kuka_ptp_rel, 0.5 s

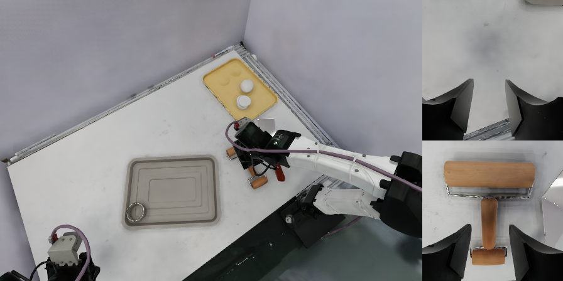R joints 21 81 46 -36 9 24, 250 -230 54, 36 -4 -93, -11 -99 0, 52. L joints 22 74 53 -54 19 50, 232 371 106, 35 -21 -91, -50 -87 0, 46. Camera 158 -2 759, 30 -20 -93, -55 -84 0

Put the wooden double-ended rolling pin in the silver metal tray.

R: PTP_REL {A1 0.61, A2 1.50, A3 -3.08, A4 4.40, A5 0.35, A6 1.08}
R: GRIP(51.2)
L: GRIP(45.5)
